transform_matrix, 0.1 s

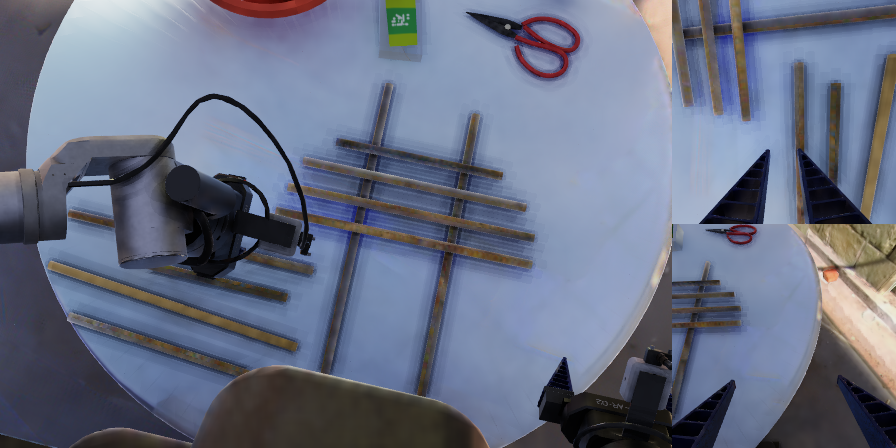R 244 -315 131, 71 0 -71, 1 -100 0, 103. L 322 146 61, 11 -26 -96, -99 2 -12, 29. Camera 136 -15 1143, 21 5 -98, 21 -98 0
right matrix: 0.707 0.007 0.707 0.244 0.006 -1.000 0.004 -0.315 0.707 0.001 -0.707 0.131; gripper: 0.103
left matrix: -0.050 -0.993 0.108 0.322 -0.965 0.020 -0.263 0.146 0.259 -0.117 -0.959 0.061; gripper: 0.029

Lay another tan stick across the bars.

right matrix: 0.707 0.007 0.707 0.244 0.006 -1.000 0.004 -0.314 0.707 0.001 -0.707 0.131
left matrix: -0.041 -0.995 0.095 0.320 -0.962 0.014 -0.274 0.166 0.271 -0.103 -0.957 0.059; gripper: 0.030
